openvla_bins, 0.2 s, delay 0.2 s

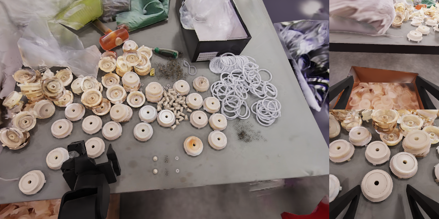R -186 114 456, -21 -47 85, 97 -18 14, 73. L -447 371 314, -10 -74 67, 100 -7 7, 98. Camera 510, 7 -38 -92

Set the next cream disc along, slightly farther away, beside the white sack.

126 125 131 128 128 128 189 128 128 128 128 128 128 249
